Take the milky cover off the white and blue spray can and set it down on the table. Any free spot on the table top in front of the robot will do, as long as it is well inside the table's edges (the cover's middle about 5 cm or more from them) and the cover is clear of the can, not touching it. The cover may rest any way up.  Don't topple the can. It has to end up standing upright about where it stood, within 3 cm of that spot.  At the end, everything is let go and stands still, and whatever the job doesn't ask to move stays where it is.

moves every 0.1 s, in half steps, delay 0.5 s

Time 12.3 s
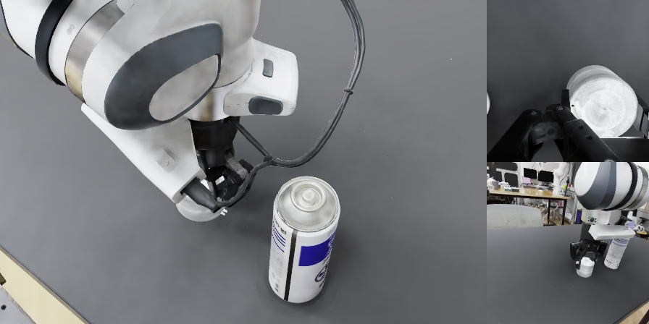C558 R489680356494600494433500574059e455518314

hold
R499500497500500500531
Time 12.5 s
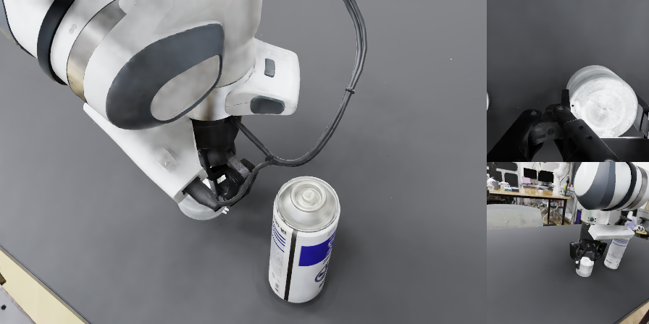C558 R490680356494600494433500574059e456518314

R499500497500500500531
R499500497500500500531
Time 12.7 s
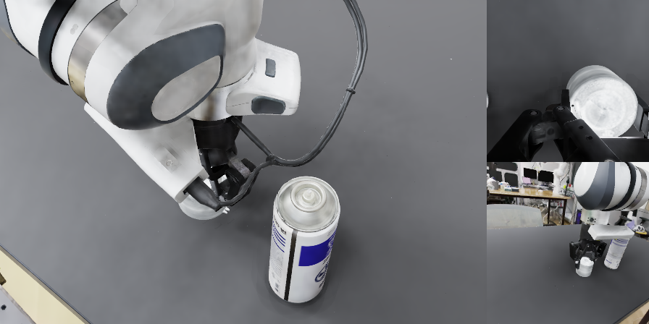C558 R490680356494600494433500574059e456518314

R499500497500500500522
R499500497500500500512
R499500497
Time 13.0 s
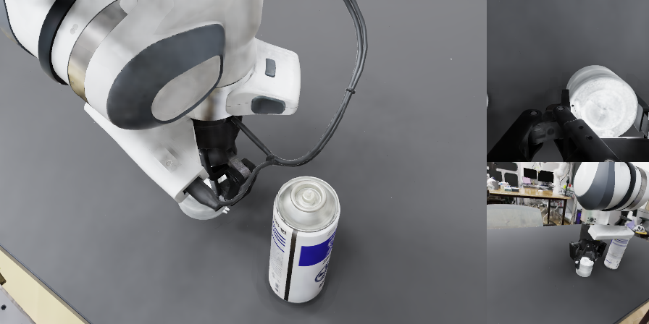C558 R490680356494600494433500574059e456518314

R499500497
R498500499
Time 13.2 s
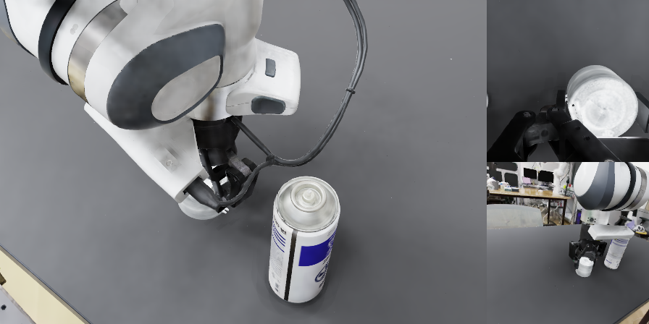C558 R490680356494600494433500574072e456518314

R498498499
hold
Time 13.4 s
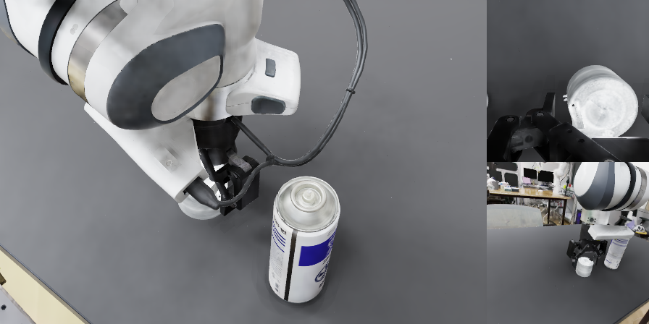C558 R490680356494600494433500574087e456518314

hold
hold
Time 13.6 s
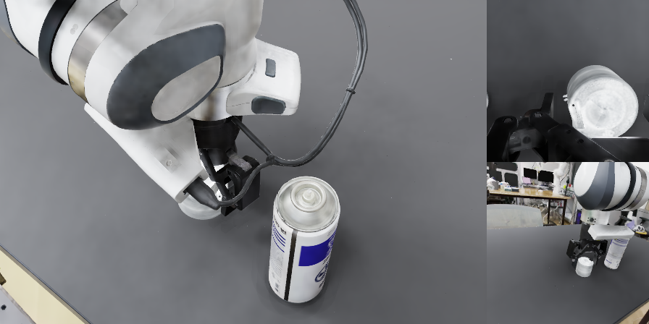C558 R490680356494600494433500574089e456518314

hold
R498480499
R499462497
R499422497
R497386497
R495370492
R494366487
R494402481
R494438476
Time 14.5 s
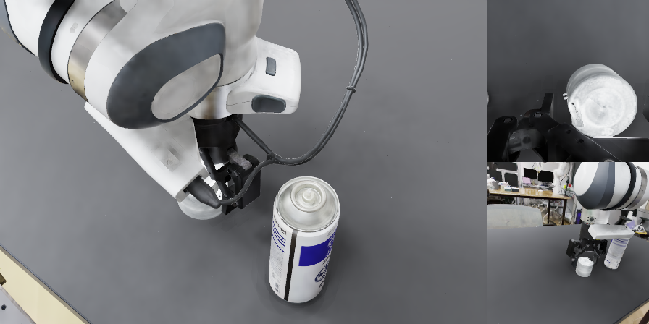C558 R490679357494600495433500574089e455517313

R494468476494500500500
R496486477492500499500
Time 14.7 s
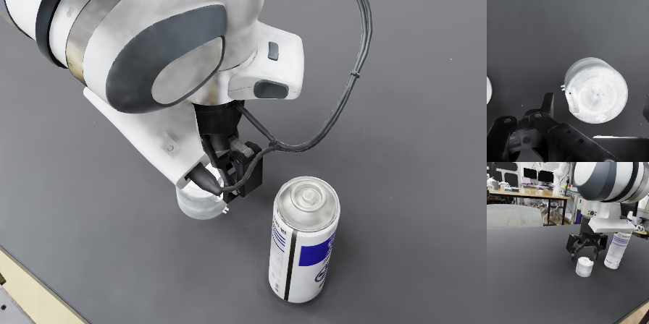C558 R490673358494600496432499574089e452515310

R497490480492500499500
R500490483492500499500
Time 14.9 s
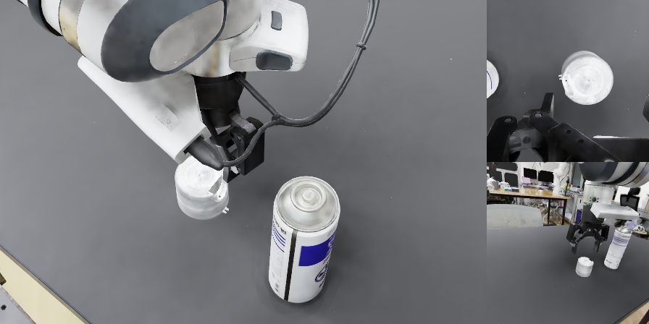C558 R491665359493600497432498574089e448511304

R500490487
R500490494
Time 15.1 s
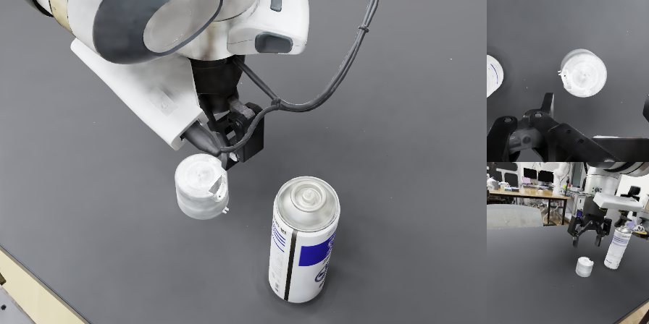C558 R490660359494600497432497574089e445509300

R498492499
R497496501
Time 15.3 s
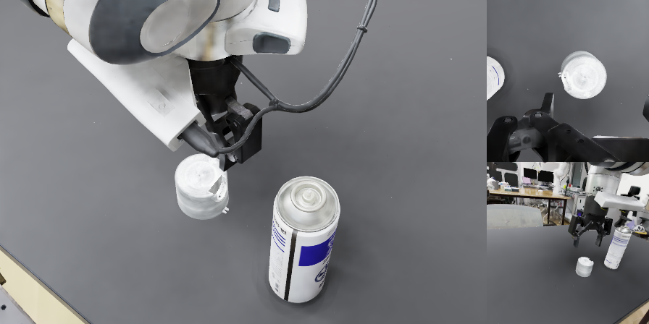C558 R490660358494600497432498573089e445509299

hold
hold
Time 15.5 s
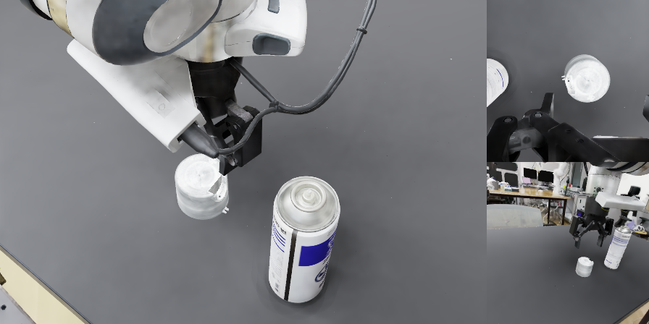C558 R490660357494600495432499573089e445509299

hold
hold
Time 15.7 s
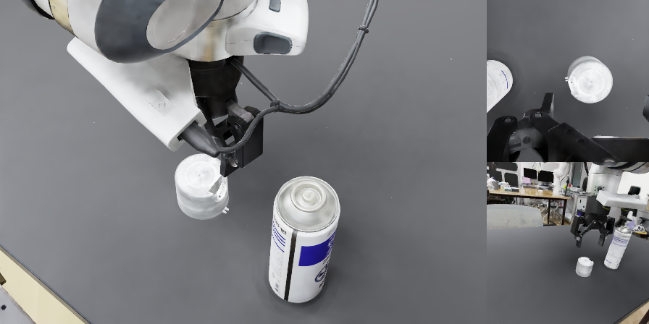C558 R490659356494600494432500574089e444508298

hold
hold
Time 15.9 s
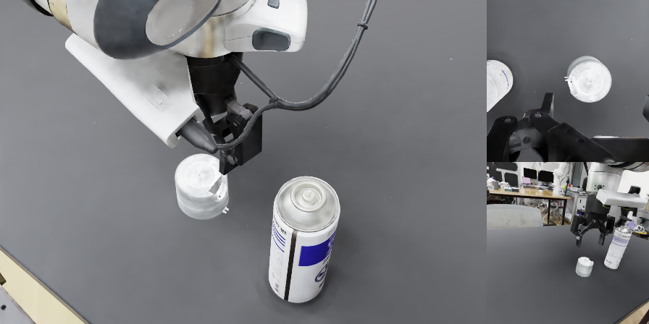C558 R490658356494600494432500574089e444508298

hold
hold
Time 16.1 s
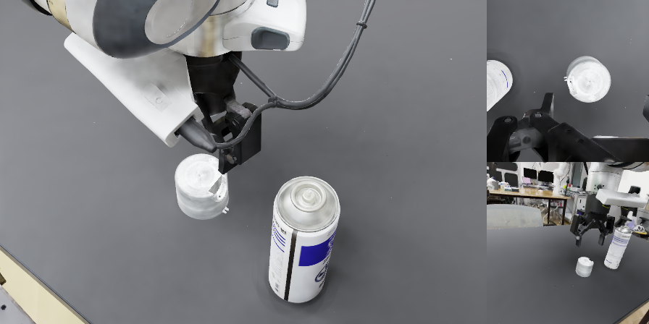C558 R490658356494600494432501574089e444508298

hold
hold
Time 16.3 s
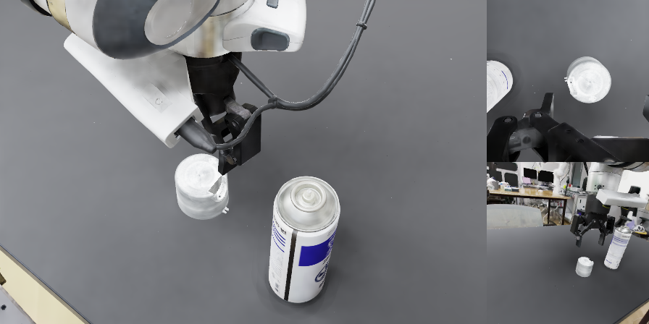C558 R490658356494600494432501574089e444508298

hold
hold
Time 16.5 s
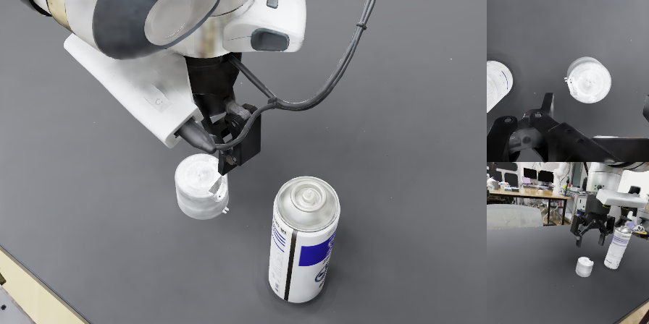C558 R490659356494600494432501574089e444508298

hold
hold
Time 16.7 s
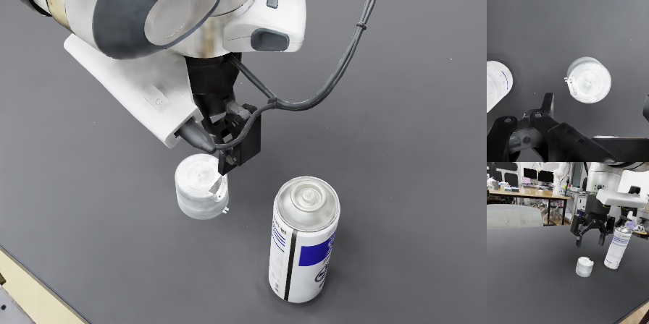C558 R490659356494600494432501574089e444508298

hold
hold
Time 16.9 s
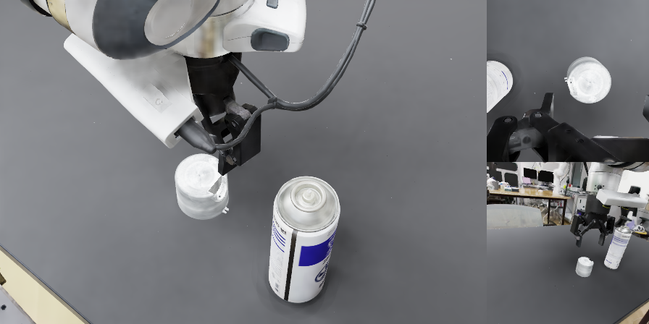C558 R490659356494600494432501574089e444508298

hold
hold
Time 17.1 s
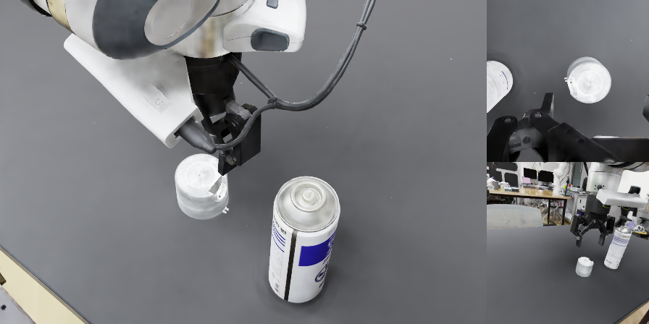C558 R490659356494600494432501574089e444508298

done
